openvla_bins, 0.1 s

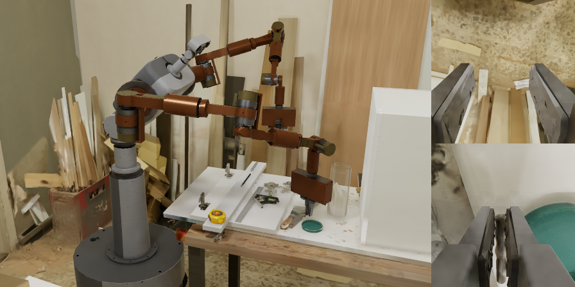R 354 259 1746, 1 94 35, 67 26 -70, 5. L 296 -25 2210, 0 94 34, -100 -4 9, 29. Base. Camera 877, 0 -94 -34

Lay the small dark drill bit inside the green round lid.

131 129 123 132 128 124 6 128 128 128 128 128 128 86 128 128 128
